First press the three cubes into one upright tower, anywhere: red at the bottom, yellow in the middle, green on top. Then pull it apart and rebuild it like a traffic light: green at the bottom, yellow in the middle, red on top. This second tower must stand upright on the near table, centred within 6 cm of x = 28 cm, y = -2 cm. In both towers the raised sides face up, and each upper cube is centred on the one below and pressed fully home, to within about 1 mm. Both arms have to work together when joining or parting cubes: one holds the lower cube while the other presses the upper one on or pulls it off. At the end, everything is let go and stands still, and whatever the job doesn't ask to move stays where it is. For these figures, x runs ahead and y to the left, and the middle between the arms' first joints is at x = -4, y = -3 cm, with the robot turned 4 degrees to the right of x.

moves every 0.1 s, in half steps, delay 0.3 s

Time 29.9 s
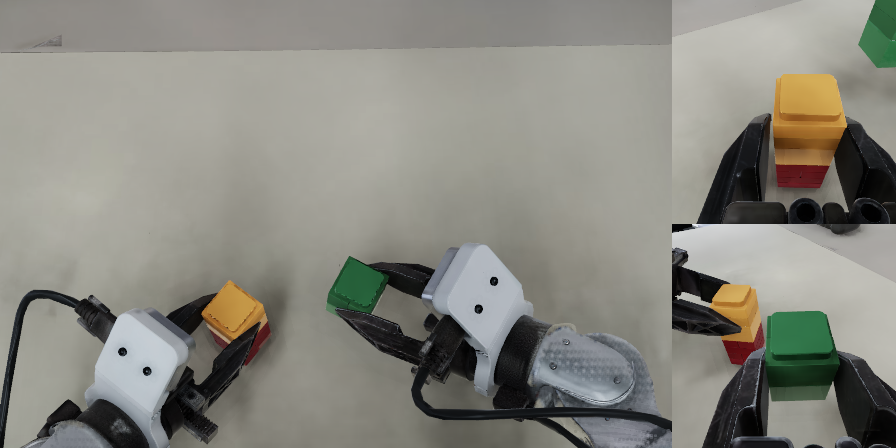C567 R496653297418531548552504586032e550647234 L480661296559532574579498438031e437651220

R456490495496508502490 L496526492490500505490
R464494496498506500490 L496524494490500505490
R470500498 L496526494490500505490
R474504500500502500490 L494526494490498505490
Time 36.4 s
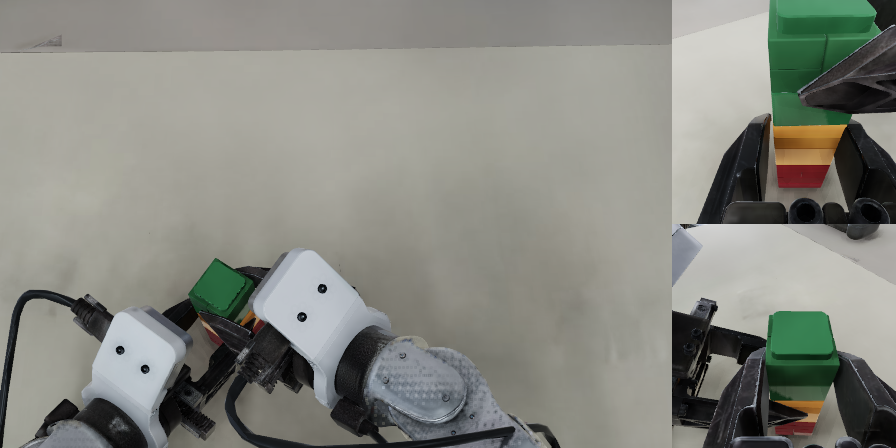C567 R476652296422537551555501583032e538649242 L479661297557532576580499440031e437651220

R533588486471510476490 L499526490490500503490
R537596484468510474490 L499524490490502503490
R539602484466510474490 L499526490488502503490
R500500500500500500490 L499526490488500503490
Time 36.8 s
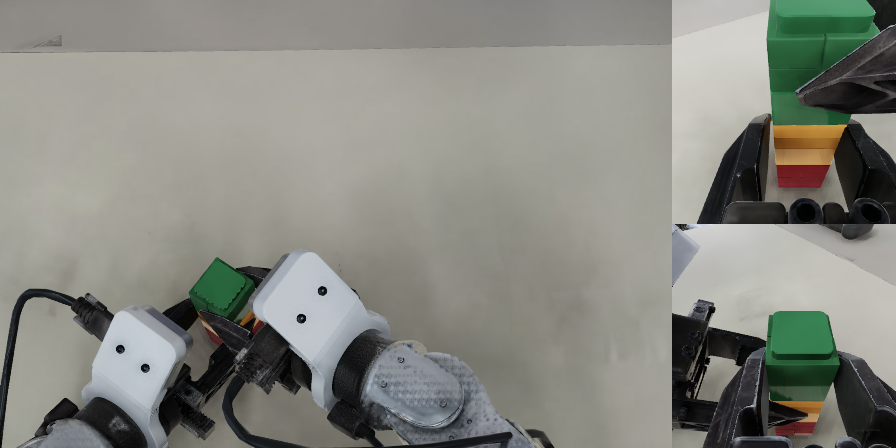C567 R476652296424537553557501582032e538650241 L479661297557532575580499440031e437651220

L499526490490502505490
R504512498 L499524490490502505490
R506516496494502496490 L499524490490502503490
R508520498494502494490 L499524490490500503490
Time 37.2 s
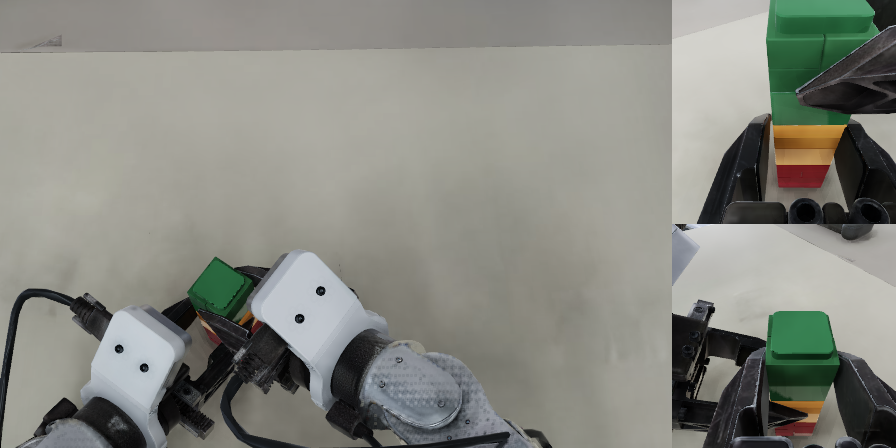C567 R475652296424537553557501582032e537650241 L478661297557532576580499440031e437651220

R498492500502500502490 L495538486486500505490
R490462505513498509490 L489554483480498507490
R488460507515498509490 L489554483480498505490
R484440509519494515490 L487564479477498509490
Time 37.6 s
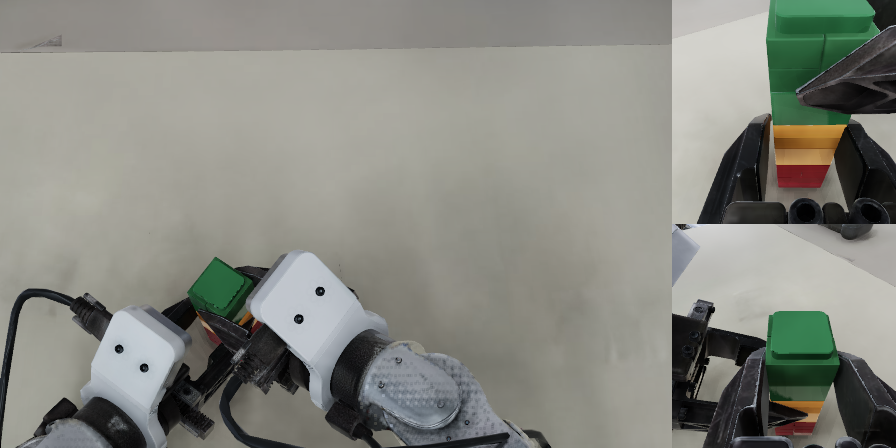C567 R475652296424537553557501582032e537650241 L478661297557532576580499440031e437651220

R477420511525490519490 L484576475471498512490
R475408514527494522490 L482580473469496512490
R475402514529502524490 L484582471467498512490
R496474504506504508490 L486572473471498510490
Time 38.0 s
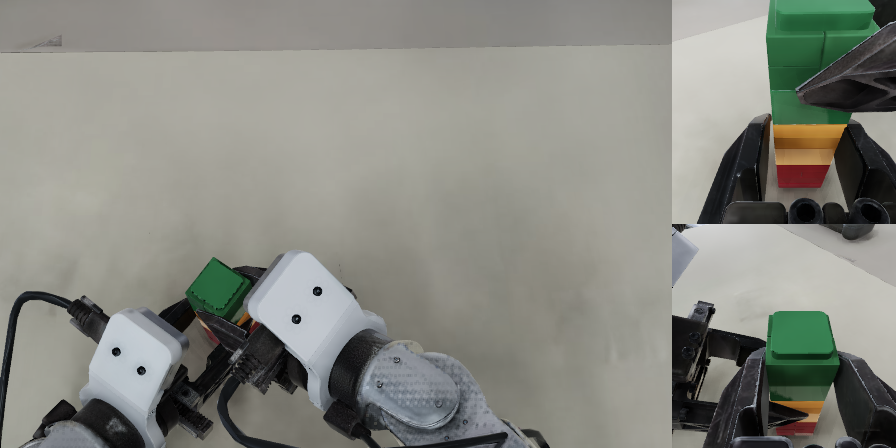C567 R475651296423536552556500583032e536650242 L478661297557530577581499441031e437650219

R502496502502500500490 L488564475473500510490
R519504511500498498490 L495540482482500505490
R533506520496500496490 L501518490490502503490
R548518529494504496490 L499522488490502503490
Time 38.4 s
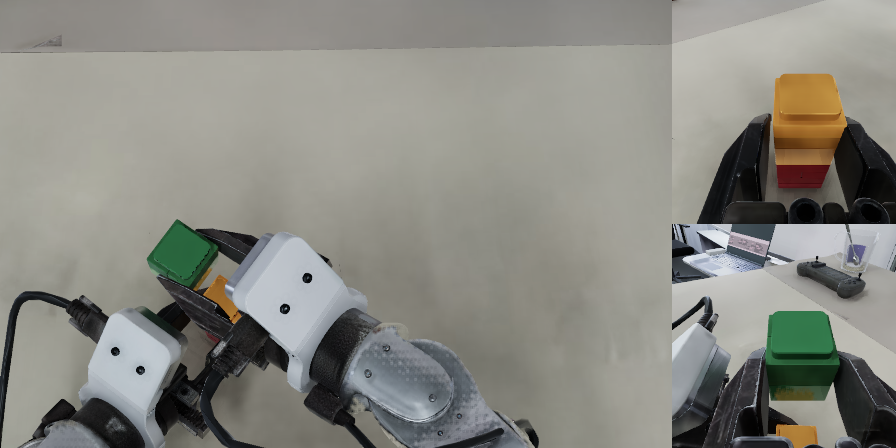C567 R471639298419520555555495583032e535649244 L478661297557530577580500440031e437650219

R554534531492504496490 L497530486488500505490
R554540531494504496490 L499532484486500505490
R546552527494504496490 L497532486486500505490
R537560524494502496490 L497532488486500505490
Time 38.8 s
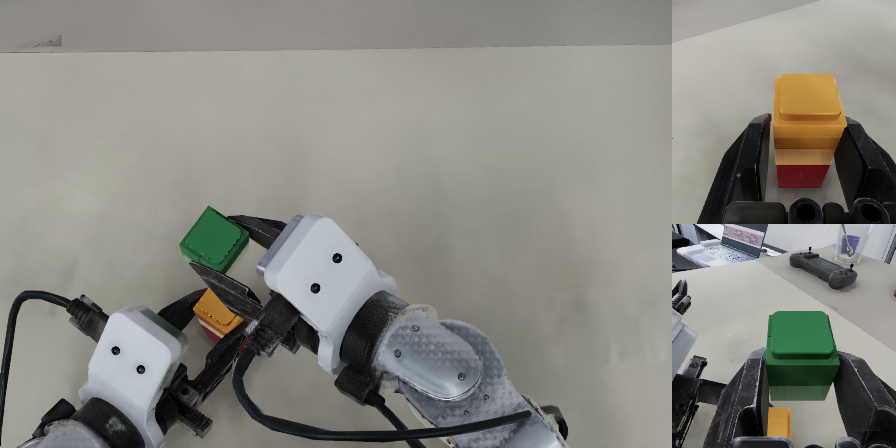C567 R478642302421525556556495583032e538648244 L478661297557530576580499440031e437650219

R535568522494504496490 L497532488488500505490
R533570520496504496490 L497532488488500505490
R529574516494504494490 L495532488486500505490
R525564515496504494490 L495532488486500503490
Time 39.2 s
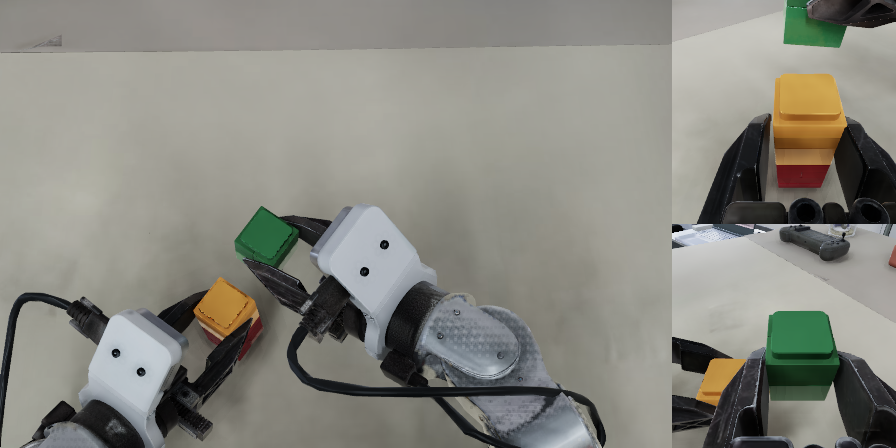C567 R485653306422530555557499582032e542648242 L478661297557530576580499440031e437650219

R521560511494504494490 L497532488486500503490
R519560509494504494490 L497532488486500503490
R512548507496502496490 L497532488486500505490
R508534504 L497532488486500505490
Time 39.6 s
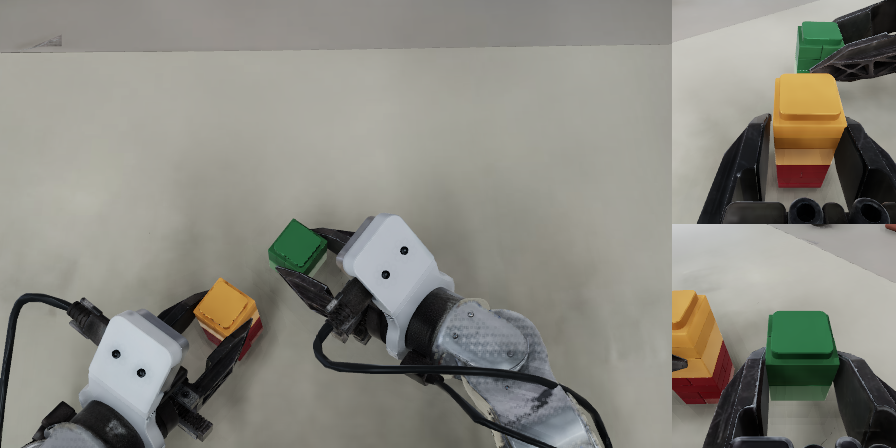C567 R489665308424534556559500580032e542649240 L478661297557530576580500440031e437650219

R504514502500500500521 L499532488486500503490
R504504502500500500521 L497532488486500503490
R504502500500500498515 L497532488486500503490
L497532488486500505490
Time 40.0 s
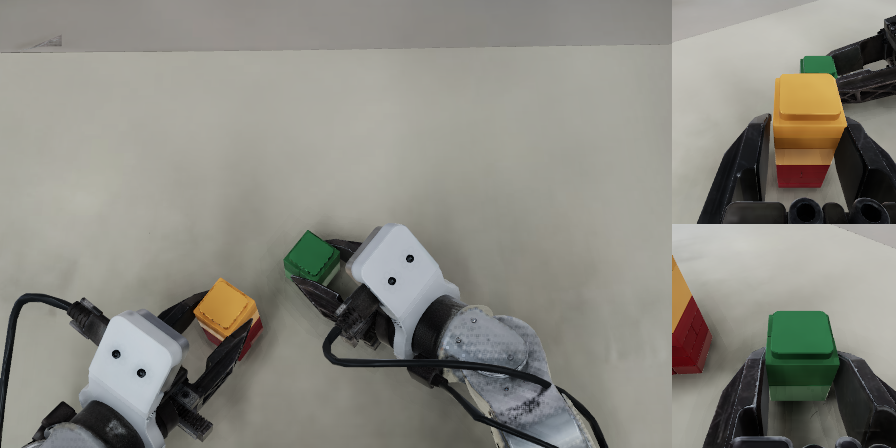C567 R490672309426536556560501580037e541649240 L478661297557530576580500440031e437650219

L497532488486500505490
L497532488486500503490
L497532488486500503490
R514496491 L497532488486500503490
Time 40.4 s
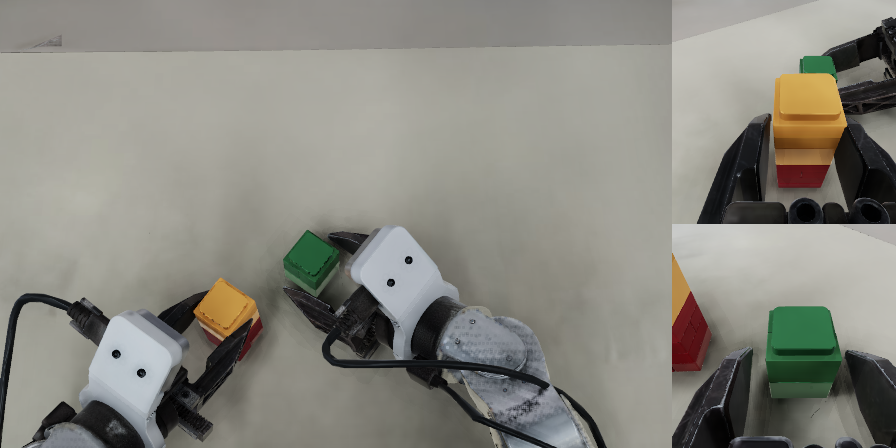C567 R490672309426537556560500580052e542649239 L478661297557530576580500440031e437650219

R527494482 L497532488486500505490
R546490467 L497532488486500505490
R556482459 L497532488486500505490
R550480461 L497532488486500503490
R519478451 L497532488486500503490
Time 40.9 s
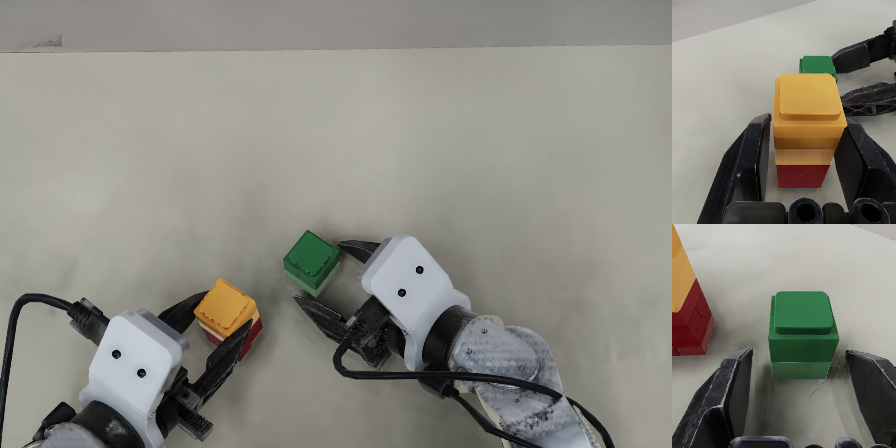C567 R495673305426539556560499580052e544649236 L478661297557530576580500440031e437650219

R494482438 L497532488486500503490
R487486451 L497532488486500505490
R468492472 L497532488488500505490
R457500486 L497532488486500505490
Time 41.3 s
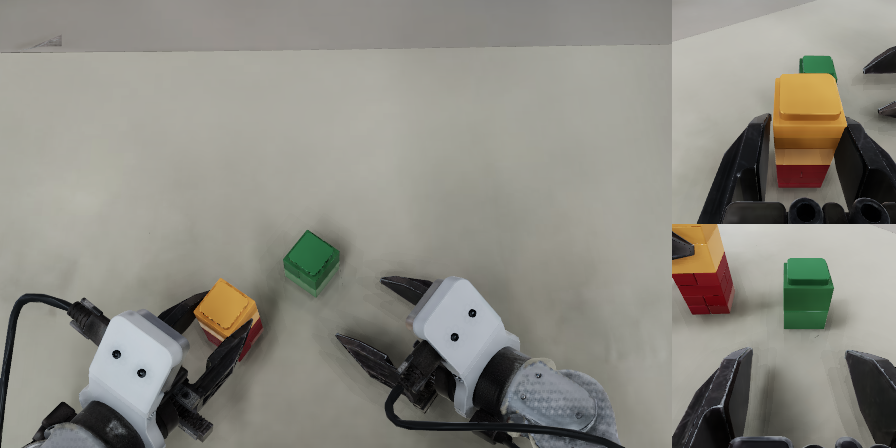C567 R500671295426538555560500580052e549649228 L478661297557531576580500440031e437650219

R453506487 L497532488486500503490
R459508486 L497532490486500503490
R467508488 L497532490488500503490
R473506490 L497532488486500505490
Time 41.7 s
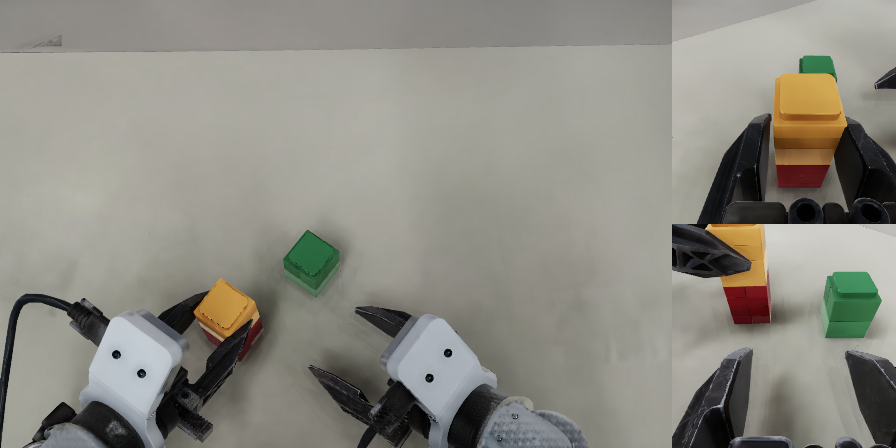C567 R493669292425536556560500580052e547650224 L478661297557530576580500440031e437650219

R479506491 L497532488486500505490
R482504493 L497532488486500505490
R482504493 L495532490486500503490
R482504493 L495532490486500503490
